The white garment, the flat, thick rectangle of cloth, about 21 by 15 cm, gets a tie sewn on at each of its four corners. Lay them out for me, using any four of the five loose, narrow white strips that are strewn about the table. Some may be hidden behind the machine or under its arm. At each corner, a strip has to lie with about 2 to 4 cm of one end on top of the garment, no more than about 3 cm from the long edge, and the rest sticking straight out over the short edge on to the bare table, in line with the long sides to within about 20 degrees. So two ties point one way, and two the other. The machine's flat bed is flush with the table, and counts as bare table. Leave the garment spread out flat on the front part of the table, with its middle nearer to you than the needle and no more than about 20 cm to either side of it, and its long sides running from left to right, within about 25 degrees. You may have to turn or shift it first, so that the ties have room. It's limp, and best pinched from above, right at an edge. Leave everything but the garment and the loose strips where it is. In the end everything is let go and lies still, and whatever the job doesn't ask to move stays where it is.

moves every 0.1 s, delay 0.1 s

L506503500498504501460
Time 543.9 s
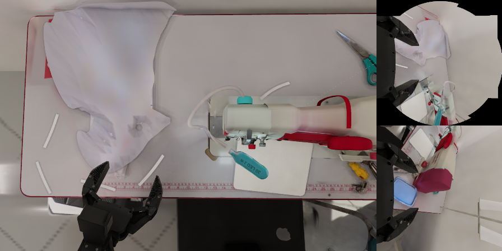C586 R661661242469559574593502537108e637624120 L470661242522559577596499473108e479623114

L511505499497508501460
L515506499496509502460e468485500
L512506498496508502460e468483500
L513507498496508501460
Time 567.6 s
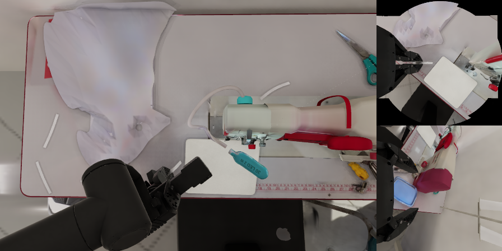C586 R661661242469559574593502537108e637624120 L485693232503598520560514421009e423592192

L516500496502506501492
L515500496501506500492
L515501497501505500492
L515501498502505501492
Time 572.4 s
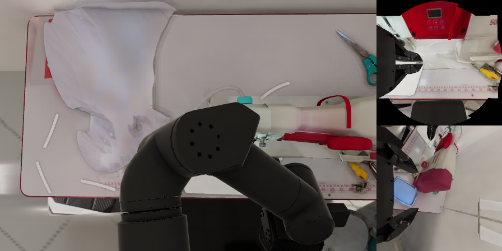C586 R661661242469559574593502537108e637624120 L552694242504584553495554416009e497598248

L505507511502499503492
L504507510
L503507508501500502492
L503507508
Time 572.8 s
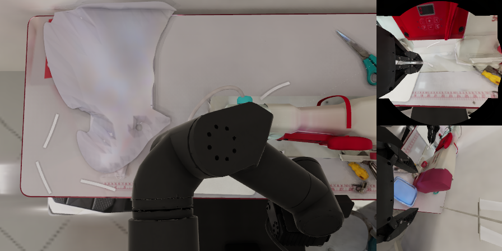C586 R661661242469559574593502537108e637624120 L554696246501583555494555417009e501598248

L503506507501500501492
L501507504
L501508501
L501508499
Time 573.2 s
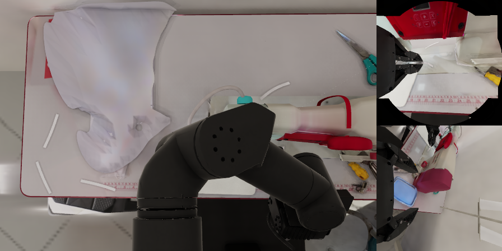C586 R661661242469559574593502537108e637624120 L555698248500583556493556418009e502600247

L500507499
L500507499e497512497
L500506499e497512496
L500506499
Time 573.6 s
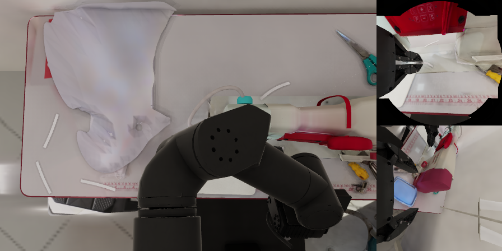C586 R661661242469559574593502537108e637624120 L555701248500583556492556418009e502603247

L500505500
L500506500
L499506500
L500506499
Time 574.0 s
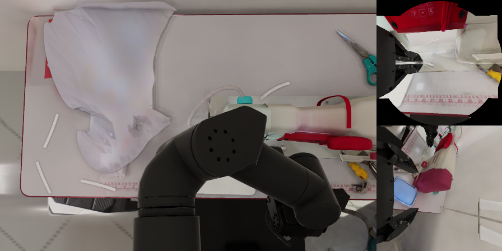C586 R661661242469559574593502537108e637624120 L555703248500583556493556418009e501605246

L500506499e497512496
L500506499e496513495
L500506499
L501505500
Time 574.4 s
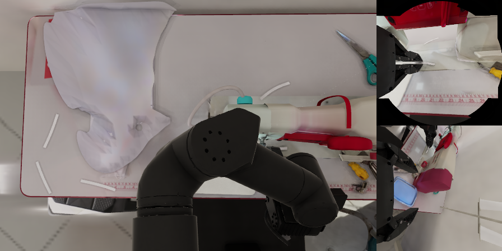C586 R661661242469559574593502537108e637624120 L555705248500583556493556418009e501608245

L500503500500499500514
L500501499500500500514
L500501499500500500512
L500501499500500500505
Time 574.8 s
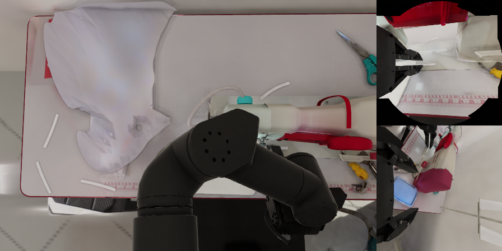C586 R661661242469559574593502537108e637624120 L555705248500583556493556418019e501609244

hold
hold
hold
hold
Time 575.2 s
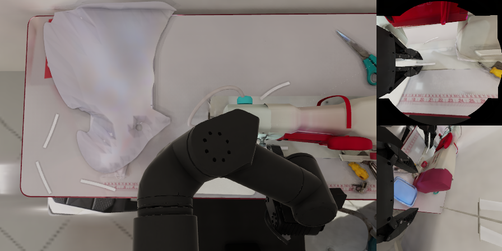C586 R661661242469559574593502537108e637624120 L555706248500583556493556418021e501609244

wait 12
L500494501
L500488502
L500485503
L497489497499500500500
